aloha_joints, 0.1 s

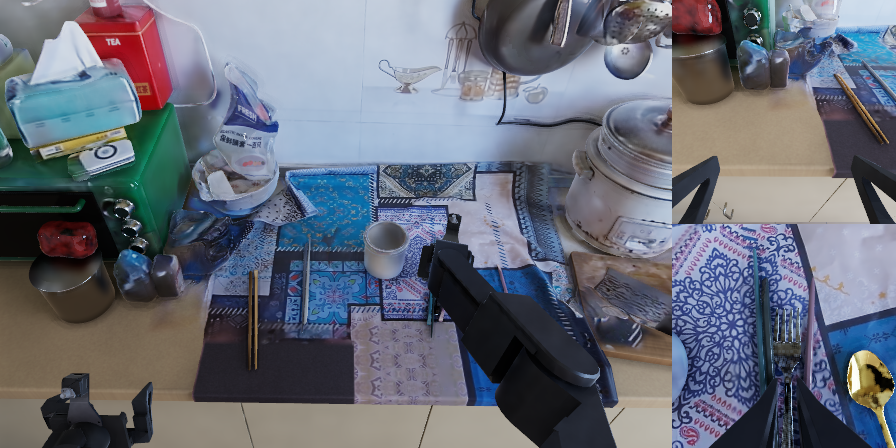R joints -64 15 70 -36 -74 -34 45, 689 -243 30, 48 -13 -86, -25 -97 0, 14. L joints -14 -17 16 123 24 -4 -44, 369 322 126, 94 -1 -35, 0 -100 2, 99. Camera -2 -21 872, 70 1 -71, 1 -100 1
[-0.240, -0.291, 0.287, 2.149, 0.417, -0.061, -0.760, 0.99, -1.120, 0.261, 1.223, -0.635, -1.284, -0.590, 0.778, 0.14]

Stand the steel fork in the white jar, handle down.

[-0.240, -0.291, 0.287, 2.149, 0.417, -0.061, -0.760, 0.99, -1.114, 0.256, 1.224, -0.622, -1.286, -0.585, 0.781, 0.14]
